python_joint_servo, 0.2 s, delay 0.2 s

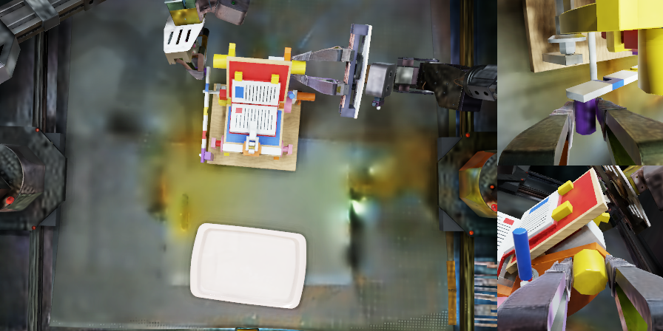R joints -47 11 54 -45 -72 -6, 191 -79 154, 7 100 -2, 92 -6 39, 23. L joints 45 27 -4 -34 82 53, 201 94 93, -56 -23 -79, -82 8 56, 13. Camera -6 -4 846, 4 1 -100, 1 -100 -1
right.servo_j([-0.820, 0.185, 0.939, -0.777, -1.250, -0.112])
right.gripper.move(0.023)
left.servo_j([0.778, 0.480, -0.062, -0.601, 1.435, 0.933])
left.gripper.move(0.013)

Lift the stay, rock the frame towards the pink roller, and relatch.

right.servo_j([-0.819, 0.173, 0.940, -0.778, -1.243, -0.136])
right.gripper.move(0.000)
left.servo_j([0.782, 0.493, -0.068, -0.609, 1.443, 0.936])
left.gripper.move(0.000)
